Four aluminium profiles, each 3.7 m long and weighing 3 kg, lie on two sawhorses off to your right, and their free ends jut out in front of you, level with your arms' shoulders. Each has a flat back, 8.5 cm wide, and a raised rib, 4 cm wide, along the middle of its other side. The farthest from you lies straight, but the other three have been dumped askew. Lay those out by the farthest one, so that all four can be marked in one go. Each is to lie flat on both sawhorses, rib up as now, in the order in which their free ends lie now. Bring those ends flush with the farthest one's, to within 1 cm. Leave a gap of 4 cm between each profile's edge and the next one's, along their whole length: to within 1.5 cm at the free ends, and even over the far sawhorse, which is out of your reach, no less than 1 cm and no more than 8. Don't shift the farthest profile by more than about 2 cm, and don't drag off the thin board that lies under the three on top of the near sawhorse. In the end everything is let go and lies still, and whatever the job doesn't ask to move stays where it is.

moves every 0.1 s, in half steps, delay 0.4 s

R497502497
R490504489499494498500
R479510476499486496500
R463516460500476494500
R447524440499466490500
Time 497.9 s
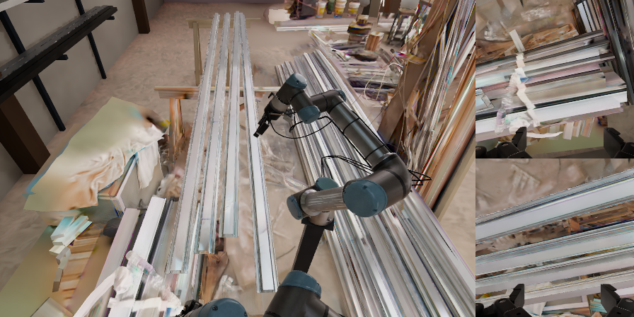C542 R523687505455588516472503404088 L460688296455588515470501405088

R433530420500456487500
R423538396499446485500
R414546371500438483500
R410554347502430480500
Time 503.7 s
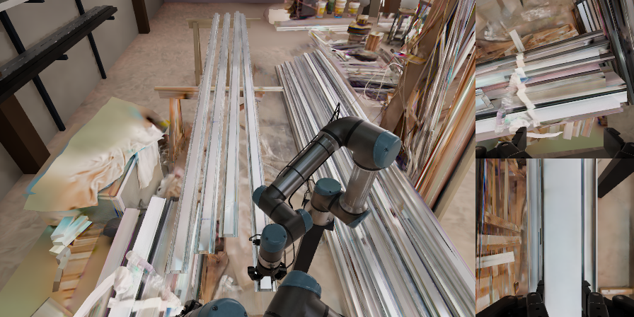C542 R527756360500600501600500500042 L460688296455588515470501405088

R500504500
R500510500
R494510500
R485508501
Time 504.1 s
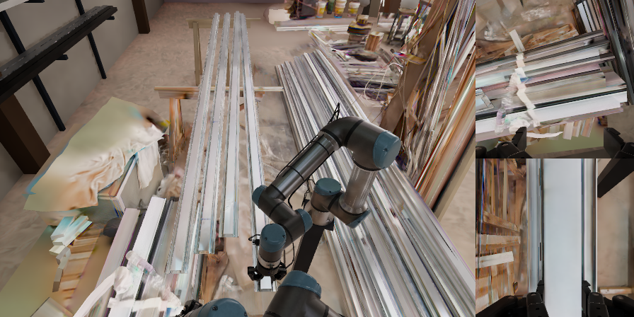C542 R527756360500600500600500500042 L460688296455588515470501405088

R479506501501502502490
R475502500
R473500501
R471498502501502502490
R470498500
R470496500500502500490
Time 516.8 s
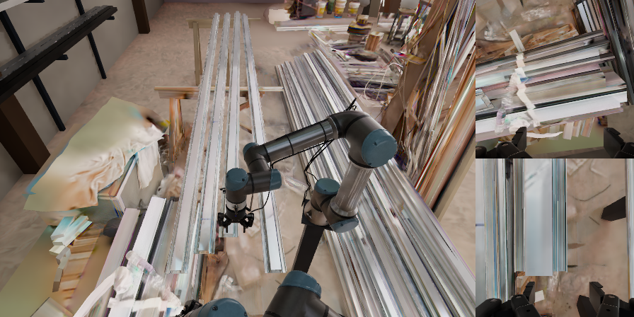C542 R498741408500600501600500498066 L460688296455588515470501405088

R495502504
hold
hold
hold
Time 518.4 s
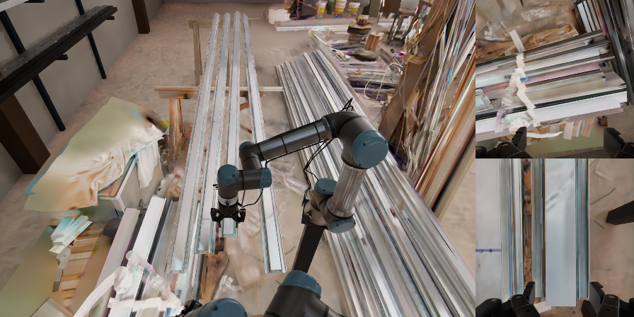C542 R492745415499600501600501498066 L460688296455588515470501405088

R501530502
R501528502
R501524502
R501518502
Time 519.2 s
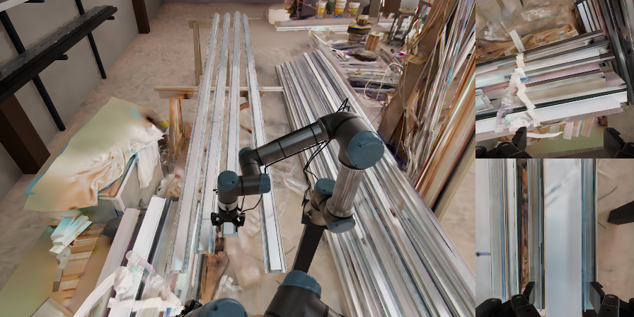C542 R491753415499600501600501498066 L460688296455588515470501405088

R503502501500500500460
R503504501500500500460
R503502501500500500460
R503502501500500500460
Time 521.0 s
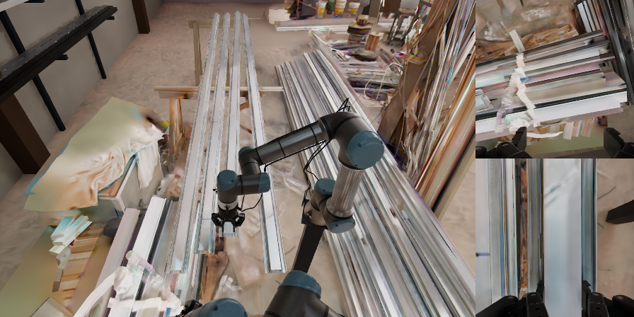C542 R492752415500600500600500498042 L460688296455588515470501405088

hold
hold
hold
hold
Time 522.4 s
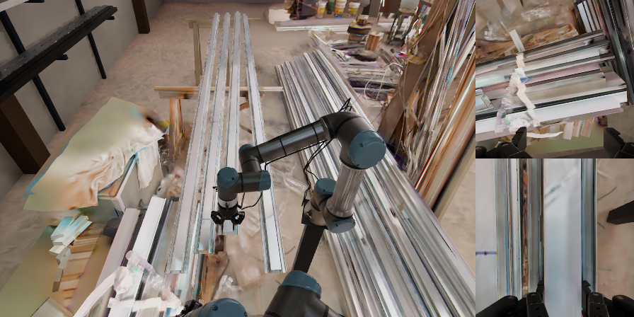C542 R491749415500600500600500498042 L460688296455588515470501405088

R506500481
R506500481
R504500482
R504500482
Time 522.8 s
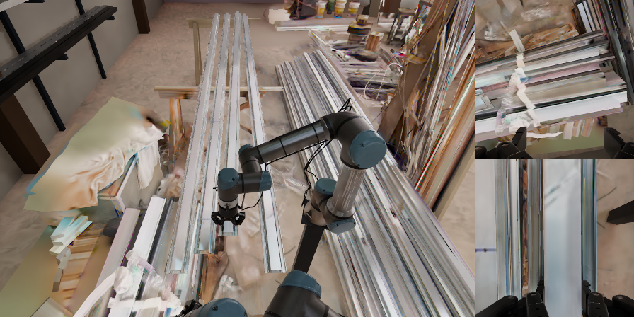C542 R492748414499600501600501498042 L460688296455588515470501405088

R504502482
R506502481
R506504481
R506504481
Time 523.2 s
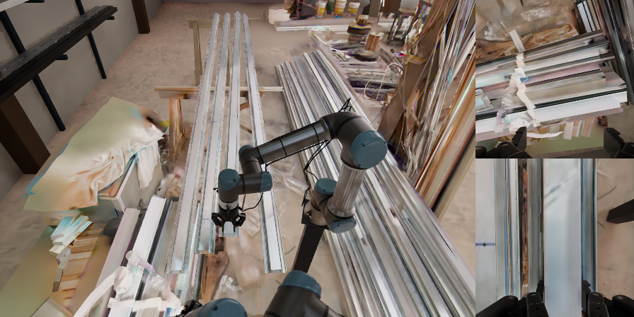C542 R492748412499600501600501498042 L460688296455588515470501405088

R507504483
R507504483
R507506483
R506506481
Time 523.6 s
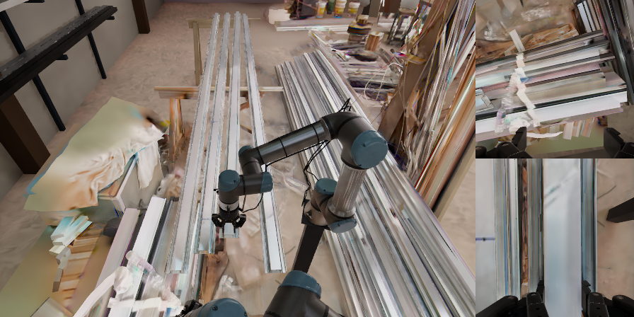C542 R492748411499600501600501498042 L460688296455588515470501405088

R506506481
R504506482
R504504482
R504504482
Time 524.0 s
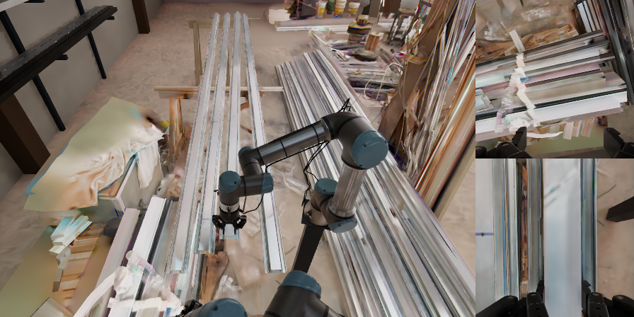C542 R493747409499600501600501498042 L460688296455588515470501405088

R506504481
R506504481
R506504481
R506506481
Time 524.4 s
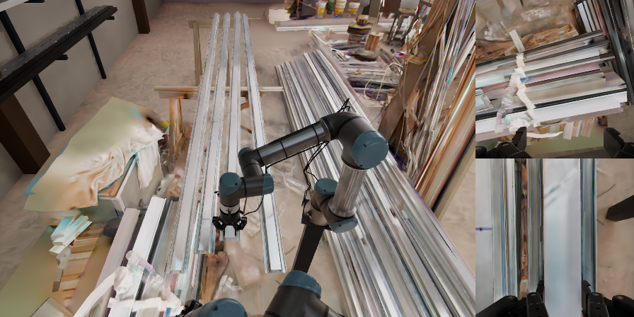C542 R493748407499600501600501498042 L460688296455588515470501405088

R506506481
R506506481
R504504482
R504504482
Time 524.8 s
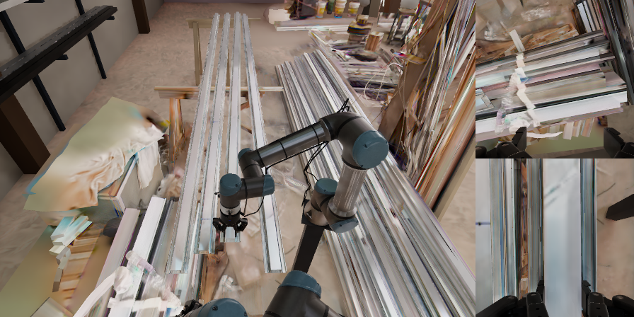C542 R494748406499600501600501498042 L460688296455588515470501405088

R504504482
R506504481
R506504481
R506506481
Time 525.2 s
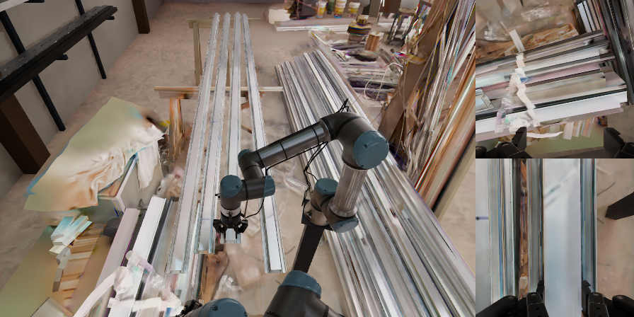C542 R494748404499600501600501498042 L460688296455588515470501405088

R506506481
R506506481
R505504483
R505504485
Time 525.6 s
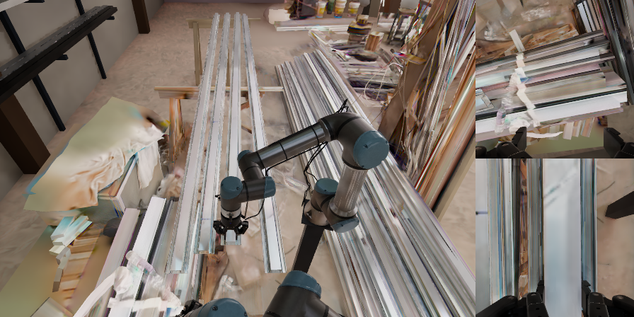C542 R495748402499600501600501498042 L460688296455588515470501405088

R504504486
R504504486
R504504486
R504506486
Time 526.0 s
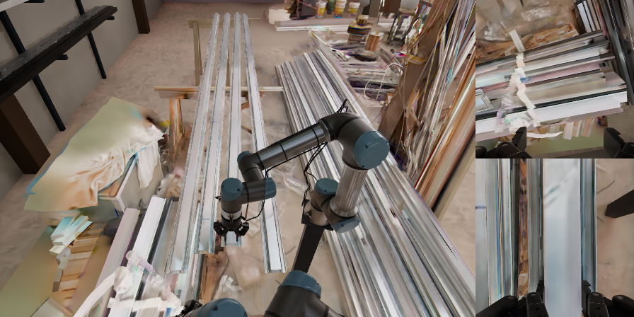C542 R495748401499600501600501498042 L460688296455588515470501405088

R504506488
R504506488
R504504488
R504504488
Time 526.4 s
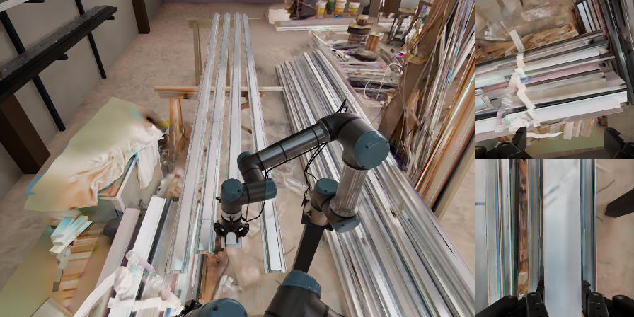C542 R495748400499600501600501498042 L460688296455588515470501405088

R504504488
R504504488
R504504488
R504506488
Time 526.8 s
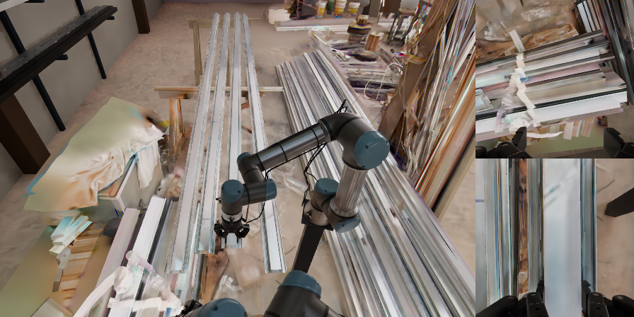C542 R495748399499600501600501498042 L460688296455588515470501405088

R504506488
R504506488
R502504489
R503504490
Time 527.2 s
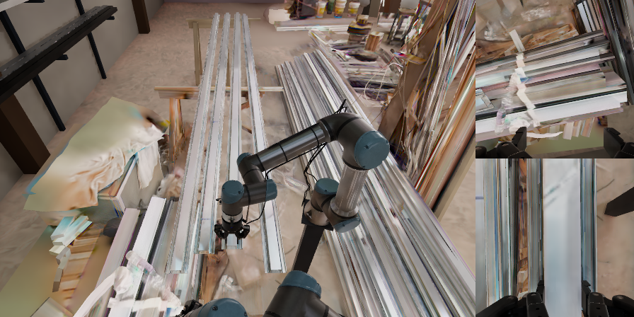C542 R496748398499600501600501498042 L460688296455588515470501405088

R502504493
R502504495
R502504495
R502504495
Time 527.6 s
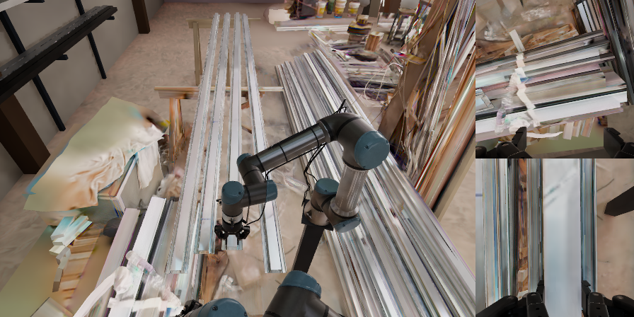C542 R496748397499600501600501498042 L460688296455588515470501405088

R502504495
R502504495
R502504495
R504506492
R504506488
R505504485
R505504483
R505504483
R504504482
R506504481
R506506481
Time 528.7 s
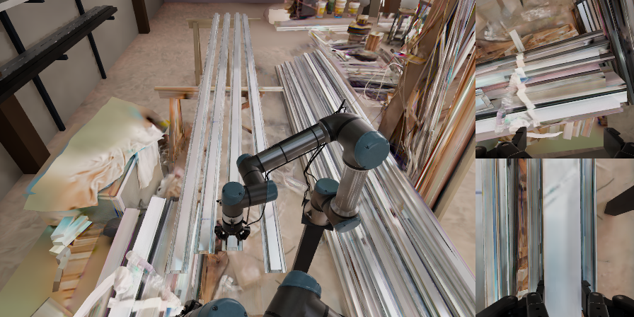C542 R496748396499600501600501498042 L460688296455588515470501405088

R506506481
R507506483
R507504483
R507504483
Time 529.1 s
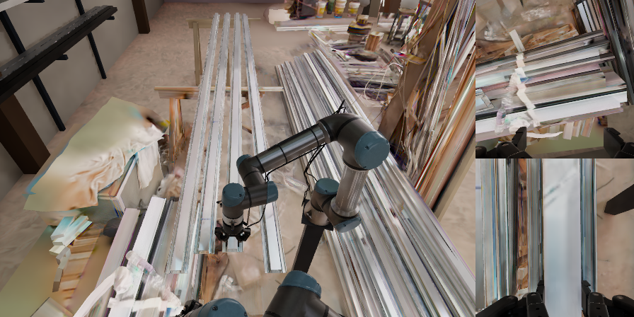C542 R496747395499600501600501498042 L460688296455588515470501405088

R506504481
R504504482
R504504482
R504504482
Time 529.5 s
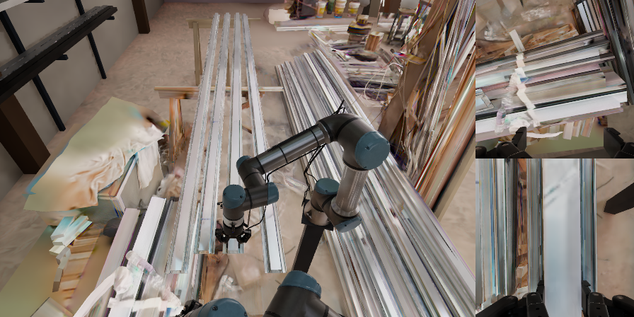C542 R497748393499600501600501498042 L460688296455588515470501405088

R507504483
R507506483
R507506483
R506506481
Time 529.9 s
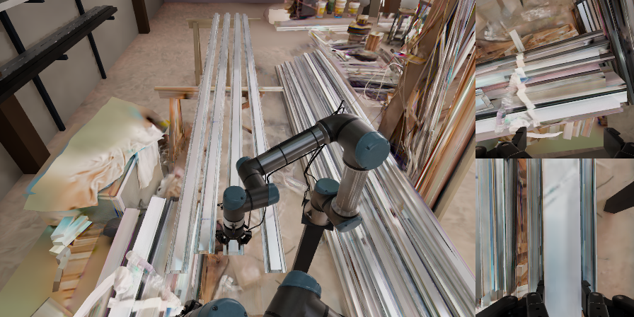C542 R497747391499600501600501498042 L460688296455588515470501405088

R506506481
R506504481
R506504481
R506504481
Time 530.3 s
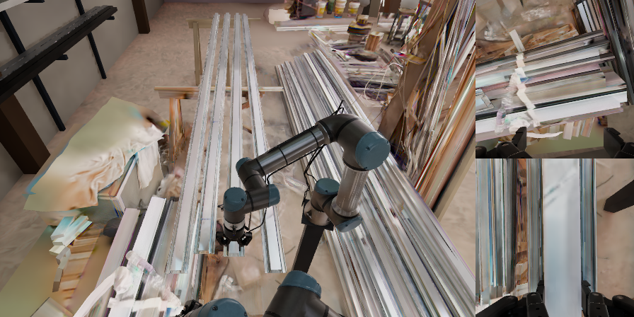C542 R498748390499600501600501498042 L460688296455588515470501405088

R507504483
R507504483499498498490
R507504483
R506506481
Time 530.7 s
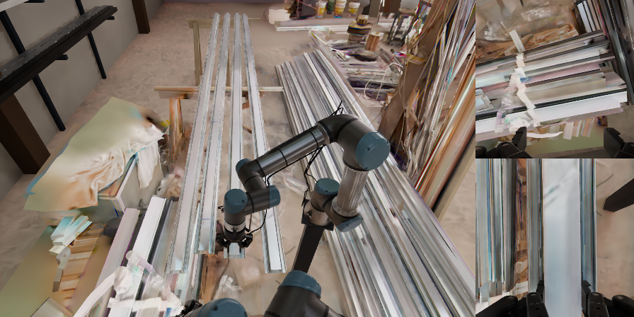C542 R498748388499600501600501498042 L460688296455588515470501405088

R506506481
R506506481
R506506481
R507504483
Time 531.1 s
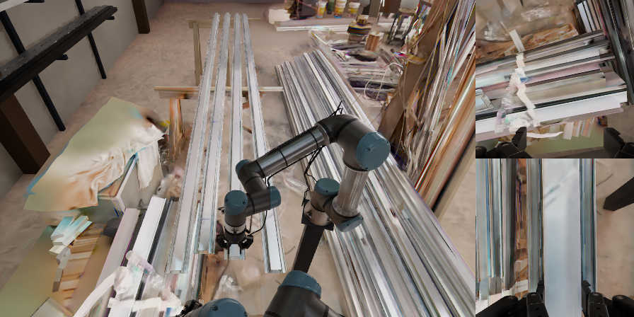C542 R499747387499600501600501498042 L460688296455588515470501405088

R507506483
R507506483
R507508483
R506508481
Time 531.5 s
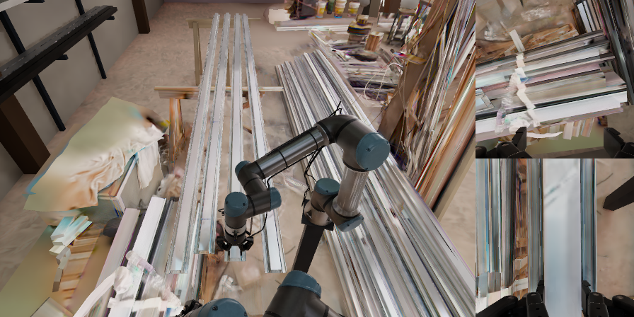C542 R499748385499600501600501499042 L460688296455588515470501405088

R506510481
R506510481
R506510481
R506508481
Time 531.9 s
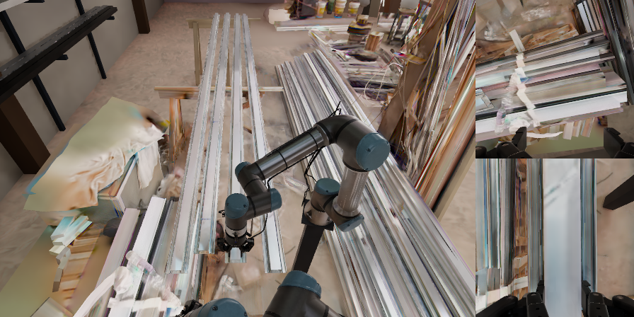C542 R499748383499600501600501499042 L460688296455588515470501405088

R506508481
R506508481
R506508481
R506510481
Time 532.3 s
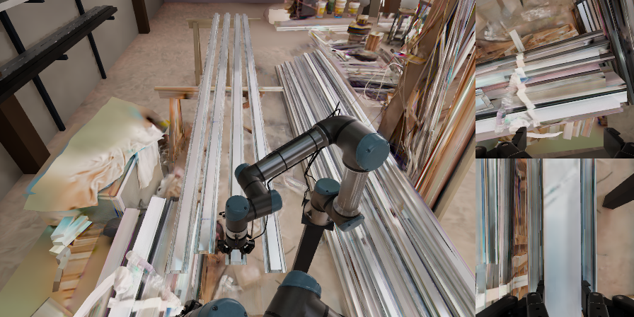C542 R500748382499600501600501499042 L460688296455588515470501405088

R507510483
R507510483
R505510483
R504508482
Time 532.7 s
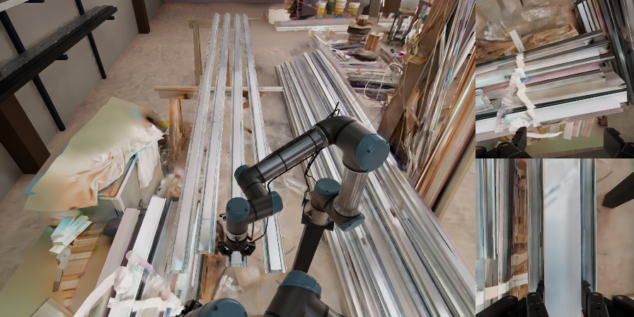C542 R500749380499600501600501499042 L460688296455588515470501405088

R504508482
R506508481
R505516483
R504522488
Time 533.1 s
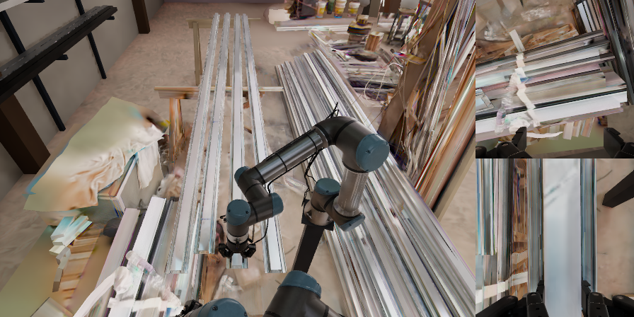C542 R501749379500600501600500499042 L460688296455588515470501405088

R503528490
R504532494
R505528496
R507524495
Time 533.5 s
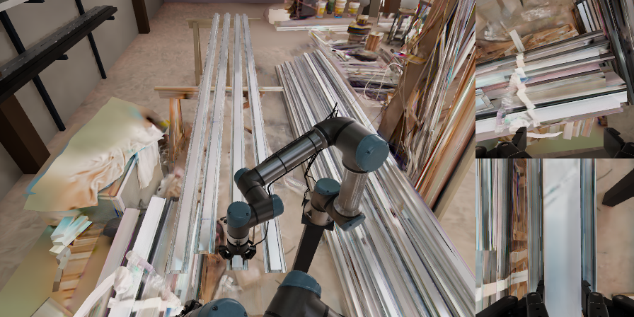C542 R501750377499600501600501499042 L460688296455588515470501405088

R507522495
R513520495
R518518496
R522516496
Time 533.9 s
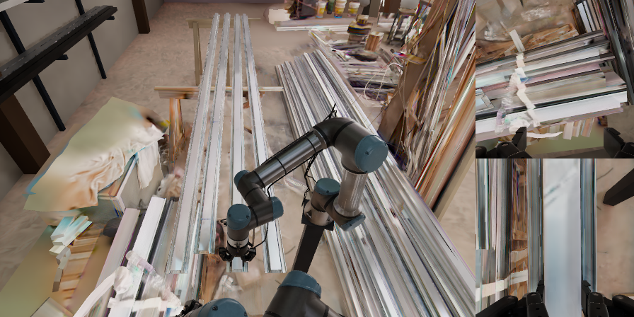C542 R501752377499600500600501499042 L460688296455588515470501405088

R522514496501498497490
R524510496
R522510496
R520510497
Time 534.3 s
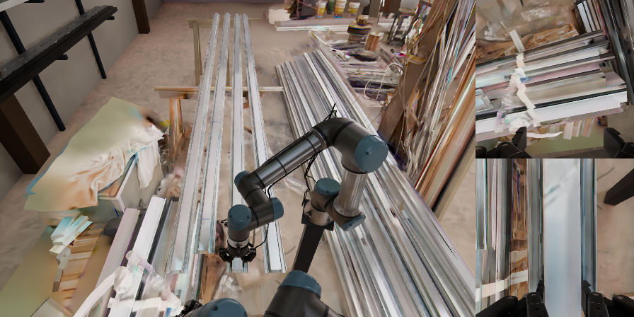C542 R501753376499600500600501499042 L460688296455588515470501405088

R520510497
R518510498
R518508498
R514508497
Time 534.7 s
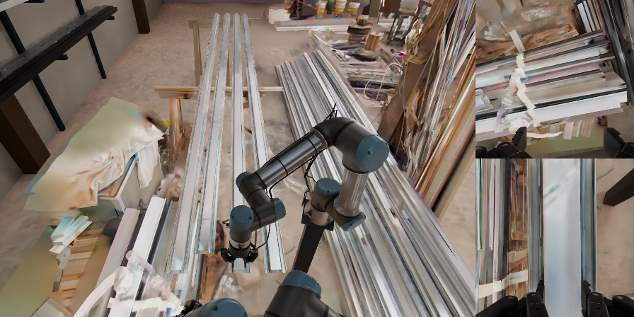C542 R503754376499600501600501499042 L460688296455588515470501405088

R512500498
R510492499
R509494497
R508496497
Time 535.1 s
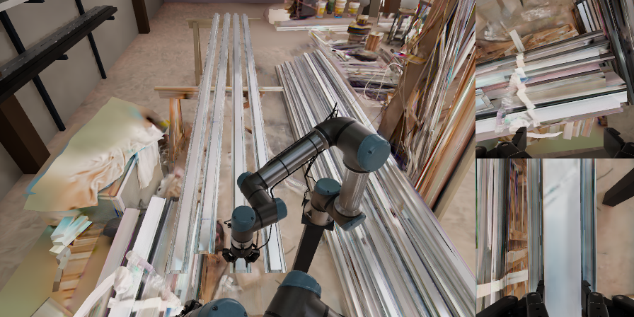C542 R504754376499600501600501500042 L460688296455588515470501405088

R508500497
R508504497
R508504497
R508506497
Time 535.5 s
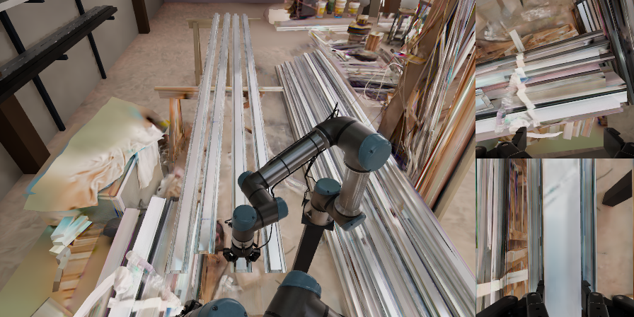C542 R505753376499600501600501500042 L460688296455588515470501405088

R506506498
R506506498
R506504498499498498514
R506504498499498498511
R506502498499498498511
R506500498499498498511
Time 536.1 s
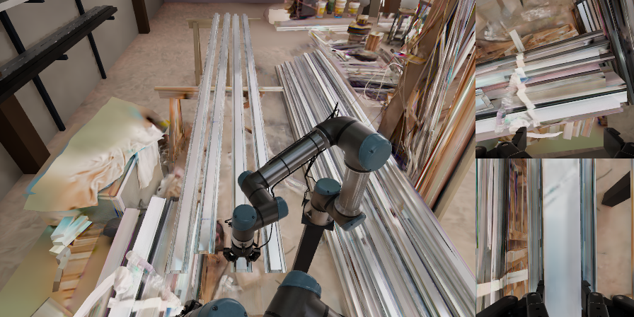C542 R505752376499600501600501500042 L460688296455588515470501405088

R506486498499498498511
R504474499
R504452499499500498513
R504436499499500498513
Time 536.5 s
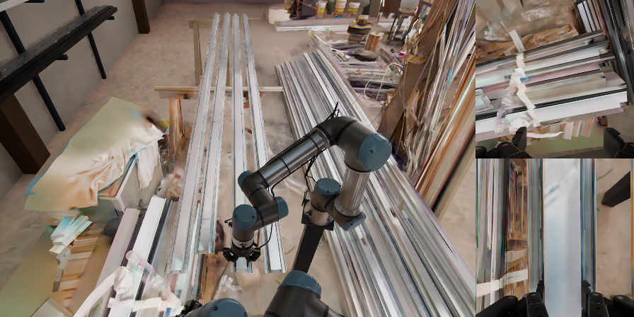C542 R505752376499600501600501500049 L460688296455588515470501405088

R504448499499500498513
R504462499499500498513
R503480501499500498506
R503492501
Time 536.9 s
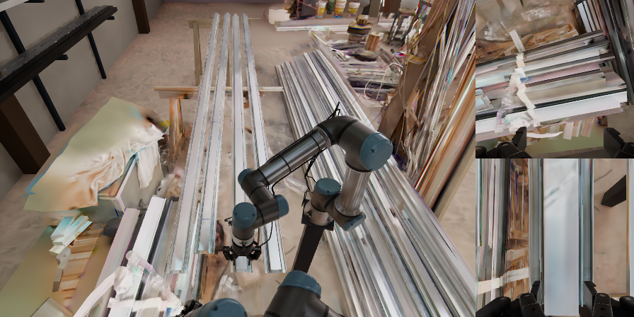C542 R505749376499600501600501501053 L460688296455588515470501405088

hold
hold
hold
hold
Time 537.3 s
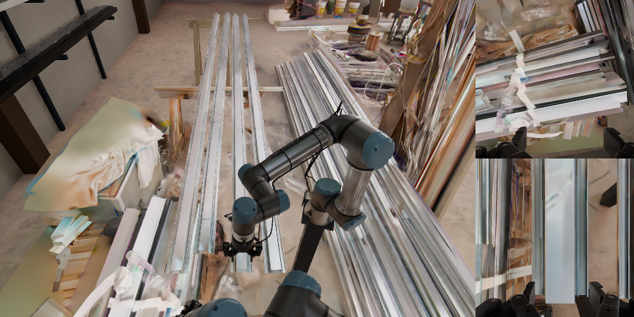C542 R505743376499600500600501501066 L460688296455588515470501405088

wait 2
R451498517
R341490567502502499500
R238486629
R261488621
R317492599
R346496597
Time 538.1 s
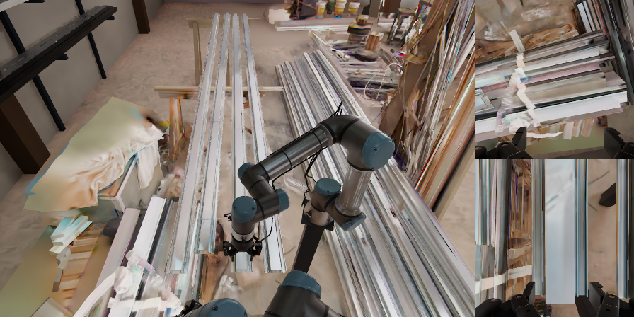C542 R504743377500600500600500501066 L460688296455588515470501405088

R399498568
R432500547
R459500529
R480500516
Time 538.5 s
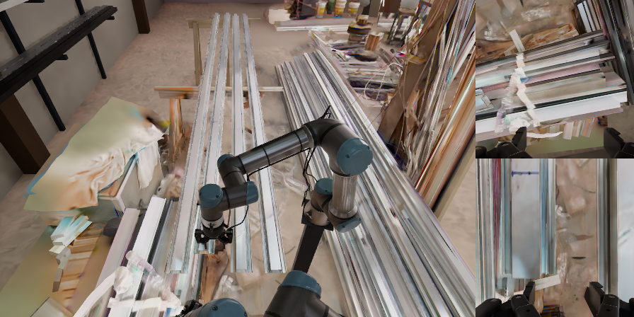C542 R478741389500600500600500500066 L460688296455588515470501405088

R490500508
R495500504
hold
hold
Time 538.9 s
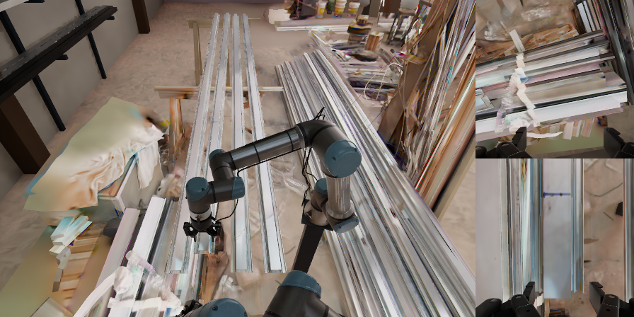C542 R468741396500600501600500500066 L460688296455588515470501405088

hold
hold
hold
R501512497
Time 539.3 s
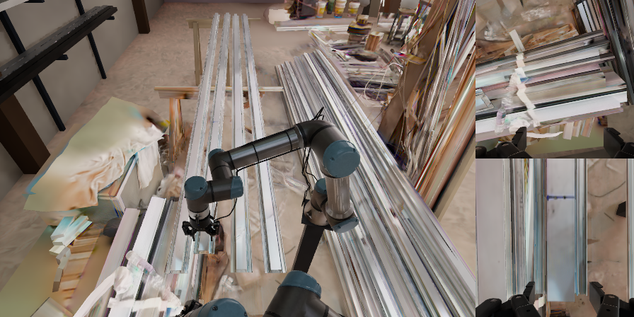C542 R467741397500600501600500500066 L460688296455588515470501405088

R502524499
R502536499
R502544499
R500540500
R500540500
R500538500
R500536500
R500534500
